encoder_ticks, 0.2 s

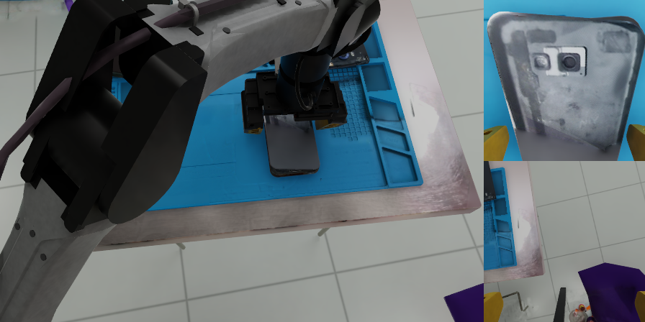R joints -13 77 98 -84 -6 -11, 277 -354 320, 47 1 -88, 1 -100 -1, 94. L joints -42 140 118 -69 0 -49, 345 -2 21, -2 2 -100, 12 -99 -3, 83. Camera 42 61 570, 40 1 -92, 3 -100 1
1900,2924,3161,1097,1977,1919,94,1571,3645,3385,1261,2052,1491,83

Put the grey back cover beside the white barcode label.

1900,2924,3161,1097,1977,1919,94,1569,3647,3401,1251,2052,1491,84
